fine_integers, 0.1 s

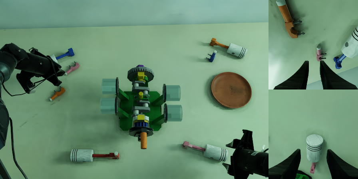R 170 -275 67, 32 17 -93, -92 27 -27, 51. L 485 287 71, 31 -36 -88, 80 60 3, 23. Camera 18 12 855, 44 0 -90, -2 -100 -1
17046,-27519,6696,-16987,21906,-841,5063,48488,28674,7084,12000,23826,-2623,2265

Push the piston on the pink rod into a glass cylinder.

17039,-27540,6698,-17006,21894,-850,5162,49470,28888,6546,11291,23985,-2674,2387
